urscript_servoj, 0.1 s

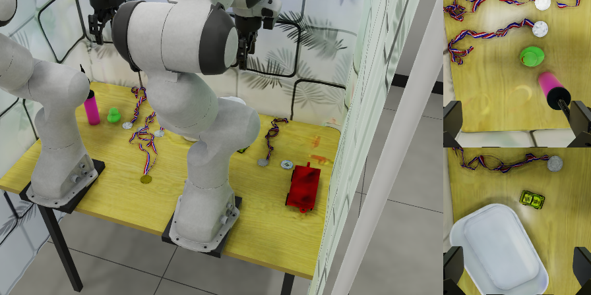R joints -1 -41 1 -153 -1 112 44, 330 -235 325, 1 -2 -100, -100 -2 -1, 85. L joints 0 -40 -1 -153 1 112 45, 329 231 315, -2 2 -100, -100 1 2, 85. Camera -766 -518 1025, 69 23 -68, 32 -95 1
servoj([-0.0185, -0.7237, 0.0154, -2.6774, -0.0172, 1.9631, 0.7695]) # right
rq_move(0) # right
servoj([0.0002, -0.6941, -0.0155, -2.6762, 0.0132, 1.9601, 0.7804]) # left
rq_move(0) # left

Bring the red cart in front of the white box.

servoj([-0.0606, -0.7030, 0.0241, -2.6906, -0.0497, 1.9910, 0.8262]) # right
